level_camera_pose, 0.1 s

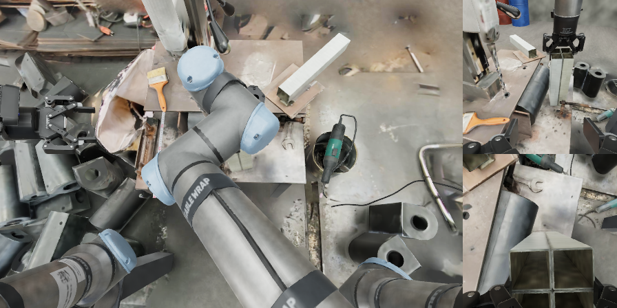R -25 625 260, 14 99 2, 18 0 -98, 81. L -371 527 253, 84 50 19, 22 1 -98, 82. Camera 893, -5 95 31, 100 5 0
R494656315514599502518500402081 L407632313584550519522501402082

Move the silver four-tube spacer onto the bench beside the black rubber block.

R493656315511599502518500402042 L407632313584550519522500402082
